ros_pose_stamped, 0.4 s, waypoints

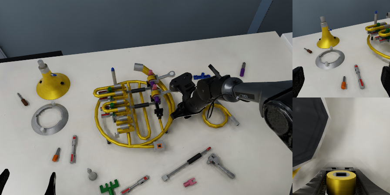R 387 -171 16, 25 10 -96, 38 -92 0, 32. L 192 279 170, 96 -17 -23, -21 -97 -13, 100. Camera -5 37 736, 54 -9 -83, -17 -99 0
right_pose: {position: {x: 0.3866, y: -0.1712, z: 0.0160}, orientation: {x: -0.971, y: -0.193, z: -0.136, w: 0.026}}
right_gripper: {position: 0.0319}
left_pose: {position: {x: 0.1918, y: 0.2787, z: 0.1700}, orientation: {x: 0.776, y: -0.123, z: 0.619, w: 0.013}}
left_gripper: {position: 0.0998}

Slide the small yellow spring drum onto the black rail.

right_pose: {position: {x: 0.3857, y: -0.1709, z: 0.0161}, orientation: {x: -0.971, y: -0.193, z: -0.135, w: 0.022}}
right_gripper: {position: 0.0000}
